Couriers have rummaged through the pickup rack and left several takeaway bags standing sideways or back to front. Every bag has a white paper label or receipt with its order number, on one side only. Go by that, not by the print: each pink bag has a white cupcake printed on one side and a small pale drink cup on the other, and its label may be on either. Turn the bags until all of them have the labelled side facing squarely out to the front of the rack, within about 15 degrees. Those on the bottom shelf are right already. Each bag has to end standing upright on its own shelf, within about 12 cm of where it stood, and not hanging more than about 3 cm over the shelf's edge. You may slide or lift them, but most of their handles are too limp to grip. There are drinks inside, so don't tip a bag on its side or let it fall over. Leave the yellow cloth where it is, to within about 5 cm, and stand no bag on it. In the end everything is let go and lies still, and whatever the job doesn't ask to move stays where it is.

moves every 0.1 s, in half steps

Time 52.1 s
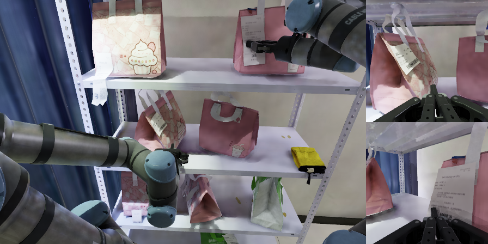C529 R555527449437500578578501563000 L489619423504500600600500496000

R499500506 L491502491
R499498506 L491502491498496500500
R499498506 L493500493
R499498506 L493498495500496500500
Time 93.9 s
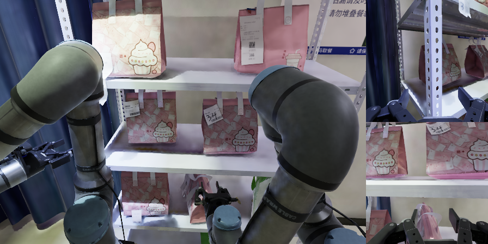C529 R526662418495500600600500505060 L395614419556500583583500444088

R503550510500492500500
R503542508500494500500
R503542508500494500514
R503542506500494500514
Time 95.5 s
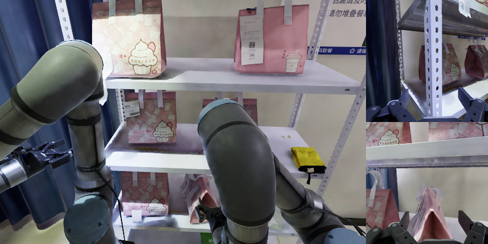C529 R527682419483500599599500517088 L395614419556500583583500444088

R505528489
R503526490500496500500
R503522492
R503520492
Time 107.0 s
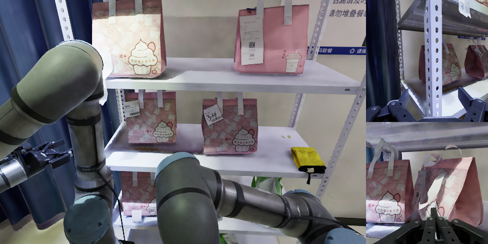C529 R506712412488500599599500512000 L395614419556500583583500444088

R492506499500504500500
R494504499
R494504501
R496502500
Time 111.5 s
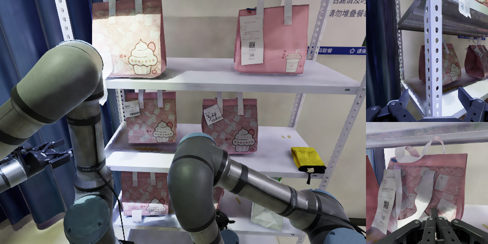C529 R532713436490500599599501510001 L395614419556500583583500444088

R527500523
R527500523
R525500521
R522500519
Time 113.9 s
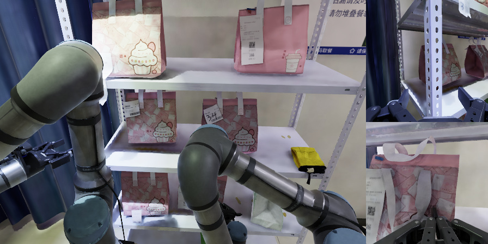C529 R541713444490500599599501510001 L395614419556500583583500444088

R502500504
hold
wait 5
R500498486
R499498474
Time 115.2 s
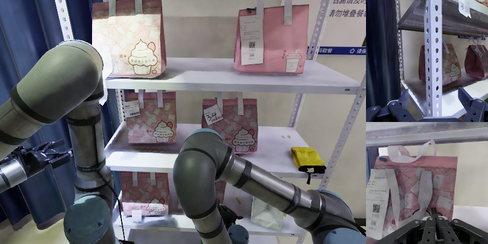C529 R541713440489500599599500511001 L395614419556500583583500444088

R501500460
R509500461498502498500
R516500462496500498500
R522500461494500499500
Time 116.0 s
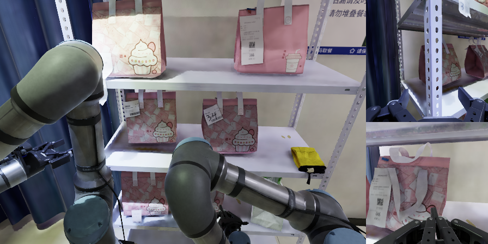C529 R545713432489504599599500511001 L395614419556500583583500444088

R542498501486496500500
R547498502486496498500
R549498504484496498500
R541498503488498497500
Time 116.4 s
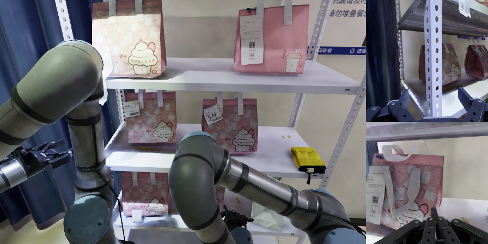C529 R549713432487509599599500513001 L395614419556500583583500444088

R541498503486498498500
R542496501486498500500
R544496499486498500500
R548496498486496498500
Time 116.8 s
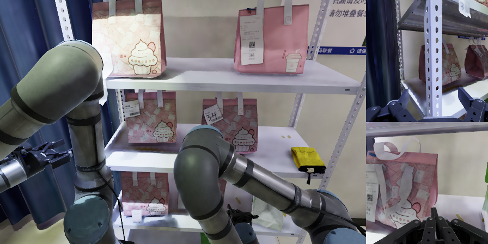C529 R555713432486516598599500514001 L395614419556500583583500444088

R548496498486496498500
R550496498484496498500
R550496498484496498500
R550496498484498498500
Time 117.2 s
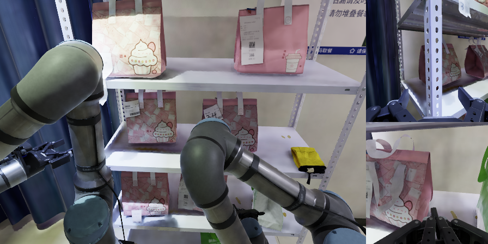C529 R561712432485522596599500516001 L395614419556500583583500444088

R542498497488498499500
R542498495488498499500
R541496493488498497500
R543496491488498497500
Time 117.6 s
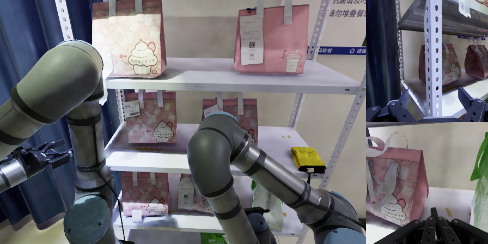C529 R566712432484527595599500517001 L395614419556500583583500444088

R547494488486498498500
R547494488486498498500
R549494486486498498500
R549494486486498498500
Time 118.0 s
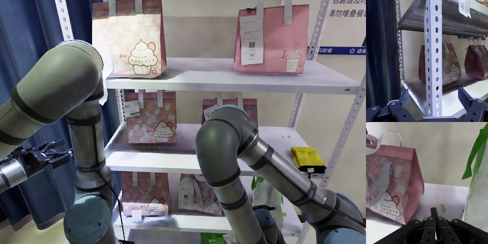C529 R570712430484532593598500517001 L395614419556500583583500444088

R549494486486500498500
R541496489488500497500
R541494487490500499500
R541494487490500499500
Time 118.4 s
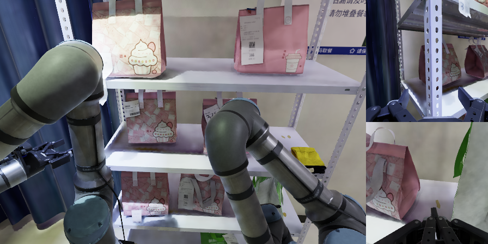C529 R576711429484538591598500518001 L395614419556500583583500444088

R542494485490500499500
R544492483488500497500
R544492483488500497500
R546492480488500497500
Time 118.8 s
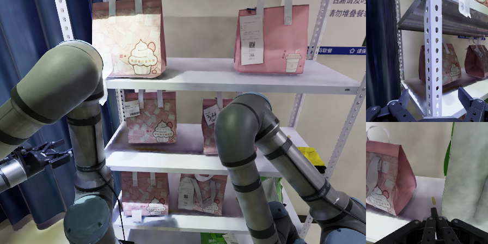C529 R582710427484543589598500518001 L395614419556500583583500444088

R546492480488500497500
R546492480488500497500
R538494483490500499500
R539494485492502499500
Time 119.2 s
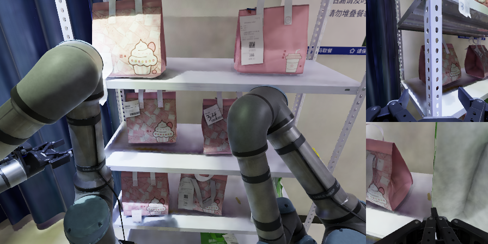C529 R586710425484547587598500518001 L395614419556500583583500444088

R541492485492502499500
R542492483494502499500
R544492483492502499500
R546492480492504499500
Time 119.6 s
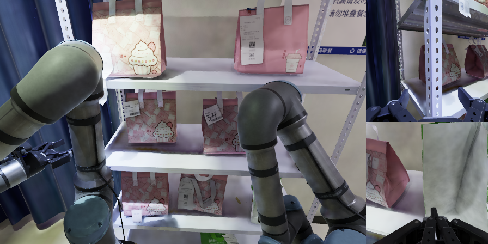C529 R591709423485549586599500517001 L395614419556500583583500444088

R546492480492504499500
R546490480492504499500
R546490480492504499500
R538492483494502499500
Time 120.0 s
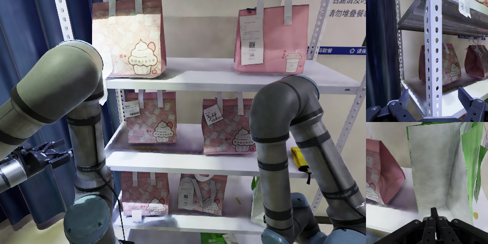C529 R597708420487553584599501515001 L395614419556500583583500444088

R539492485496504498500
R541492485
R542492485496506498500
R544490485496506498500
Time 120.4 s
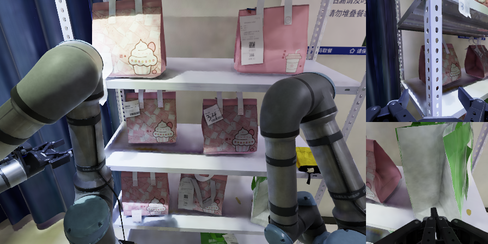C529 R602707419488554583599500514001 L395614419556500583583500444088

R546490484496506500500
R546490484498506500500
R548490484498506500500
R548490484498506500500
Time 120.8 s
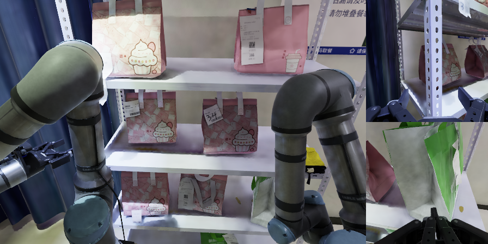C529 R607706417490555583599500511001 L395614419556500583583500444088

R541492487
R539490489500506500500
R535490492500506500500
R534490496502508500500
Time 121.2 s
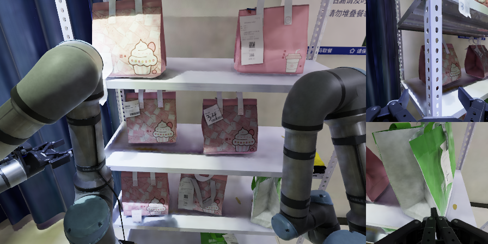C529 R612705415492556583600500509001 L395614419556500583583500444088

R534490496502508500500
R532492496502506500500
R530492496502506500500
R526494497
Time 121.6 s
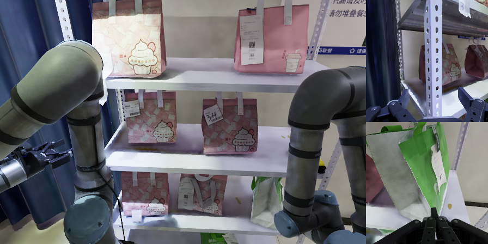C529 R616704415495555583600500506001 L395614419556500583583500444088

R524494499502506500500
R522494499
R520494500
R518494500
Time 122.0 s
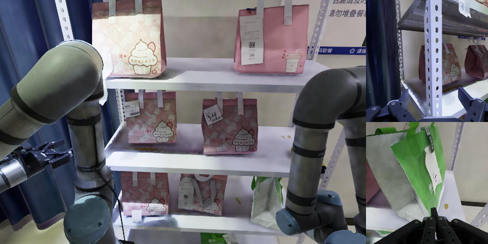C529 R618703415496555584600500504001 L395614419556500583583500444088

R516496498502504500500
R514496498
R512496499
R512496499
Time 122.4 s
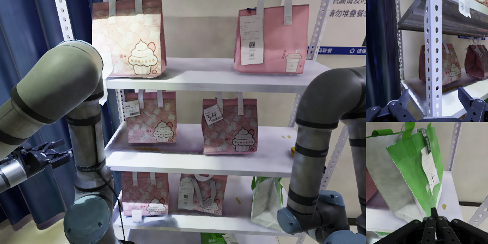C529 R620703414497554584600500503001 L395614419556500583583500444088

R512498499
R510496499
R508496501500502500500
R508496501
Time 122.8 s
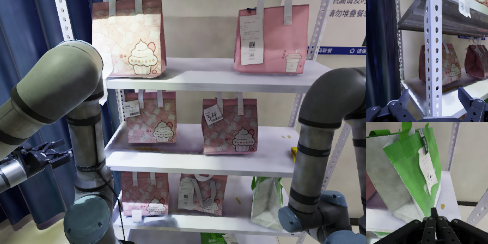C529 R622702414498554584600500503001 L395614419556500583583500444088

R508498501
R508498499502502500500
R508498499
R508498499502502500500
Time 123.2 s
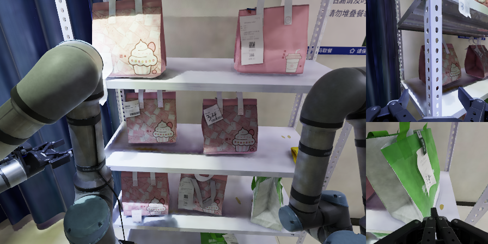C529 R623702414498554584600500502001 L395614419556500583583500444088

R508498499
R510498499
R508498499500502500500
R506498499
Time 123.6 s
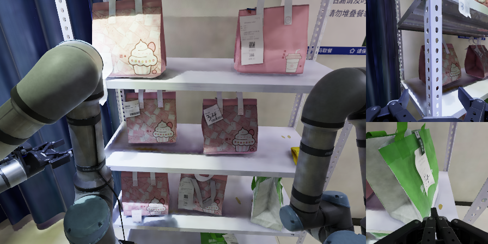C529 R623702414499554584600500501001 L395614419556500583583500444088

hold
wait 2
R495500511
R488500522
R482500532
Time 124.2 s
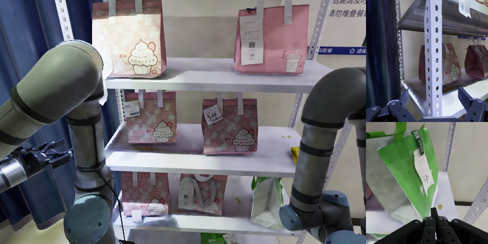C529 R623702415499554584600500501001 L395614419556500583583500444088

R482500532500498500500
R480500535
R480500537
R479500541
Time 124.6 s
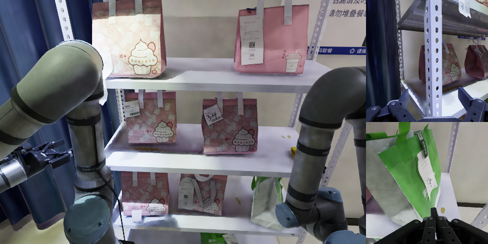C529 R621702418499554584600500501001 L395614419556500583583500444088

R477500543
R477500545
R480500537
R478500535
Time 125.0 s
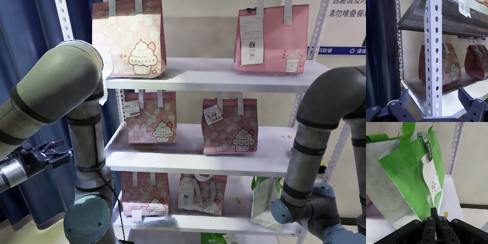C529 R619702424499554584600500502001 L395614419556500583583500444088

R474500533
R470500532500498500500
R473500525
R468500518502496502500
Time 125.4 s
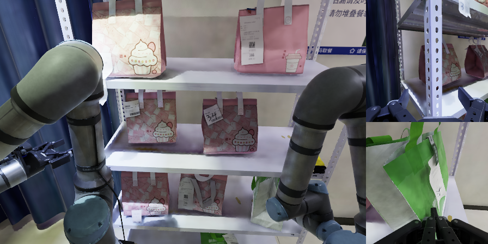C529 R616702427498554584600500502001 L395614419556500583583500444088

R463500512
R457500507504494502500
R454502505504494500500
R462502503
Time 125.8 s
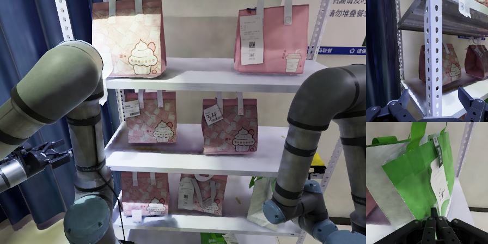C529 R611702429496552585600500504001 L395614419556500583583500444088

R460502503
R460502505504496500500
R457500507504494500500
R453500508504494502500
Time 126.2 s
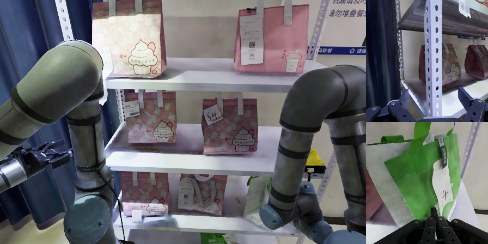C529 R606702429495551586600500506001 L395614419556500583583500444088

R463500507502494502500
R461502509502494502500
R461502509
R457502513504494500500
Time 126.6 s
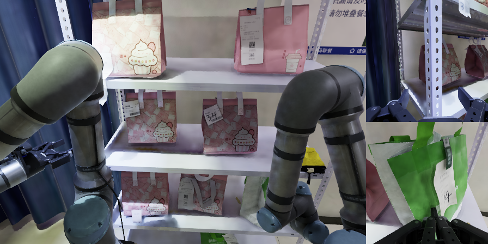C529 R601702430493550586600501508001 L395614419556500583583500444088

R456500515504494500500
R463500512504496500500
R463500514
R465500514504496500500
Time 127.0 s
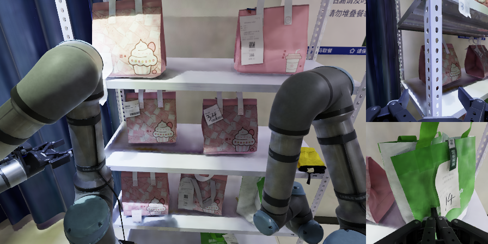C529 R597702432491549587600500510001 L395614419556500583583500444088

R467500514
R467502514504496500500
R469502514
R471502514502496502500
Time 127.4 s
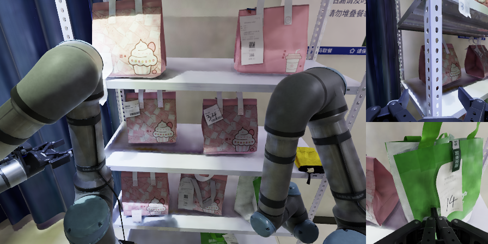C529 R593702433490548587599500511001 L395614419556500583583500444088

R477502513
R479500513
R481500510502496500500
R483500510
